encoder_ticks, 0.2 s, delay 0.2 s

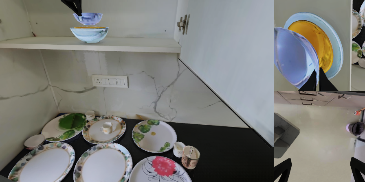R joints -16 -157 -4 139 -129 -47 13, 347 -240 487, 27 -1 -96, 62 -77 18, 89. L joints 27 144 -23 -87 45 7 74, 375 676 741, 45 22 -87, -77 -40 -50, 4. Torso joints -240. Base. Head 45 28. Camera 94 77 715, 63 62 -46, 70 -71 0
1864,265,2004,3629,584,1515,2199,89,2357,3682,1788,1053,2563,2129,2892,4,-240,0,0,2048,2557,2363

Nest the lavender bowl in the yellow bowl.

1864,265,2004,3629,584,1515,2199,89,2352,3677,1789,1057,2561,2126,2887,0,-240,0,0,2048,2557,2363
